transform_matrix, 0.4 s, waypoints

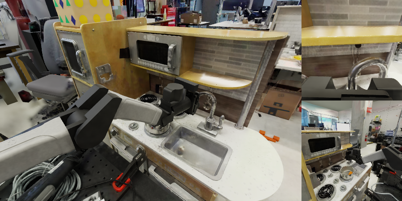R 746 -92 184, 98 -14 -11, -14 -99 0, 24. Camera 202 -311 575, 62 57 -54, 66 -75 -4
matrix: 0.109 -0.139 0.984 0.746 -0.017 -0.990 -0.138 -0.092 0.994 -0.002 -0.110 0.184; gripper: 0.024

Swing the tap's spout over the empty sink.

matrix: 0.096 -0.139 0.986 0.748 -0.019 -0.990 -0.138 -0.092 0.995 -0.006 -0.098 0.190; gripper: 0.020
